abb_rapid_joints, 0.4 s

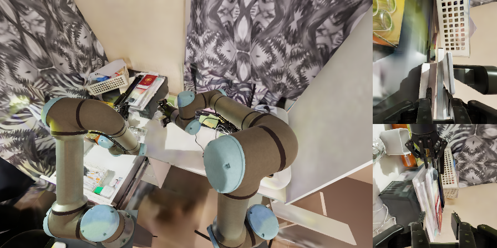R joints 109 -73 96 -7 70 -95, 583 139 257, 74 62 -26, 20 17 96, 42. L joints 84 -45 122 -254 -92 87, 669 366 176, 99 -12 -6, 7 6 100, 23. Camera -100 -9 919, 63 -1 -77, -1 -100 1
T_ROB_R: MoveAbsJ [109.3,-72.9,96.5,-7.3,69.9,-94.9], vmax, fine, tool0;
T_ROB_R: g_MoveTo 42.0;
T_ROB_L: MoveAbsJ [84.5,-44.9,121.9,-253.7,-91.8,87.1], vmax, fine, tool0;
T_ROB_L: g_MoveTo 22.8;

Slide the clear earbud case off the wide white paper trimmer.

T_ROB_R: g_MoveTo 42.1;
T_ROB_L: MoveAbsJ [84.5,-45.4,122.1,-253.4,-91.8,87.1], vmax, fine, tool0;
T_ROB_L: g_MoveTo 0.5;
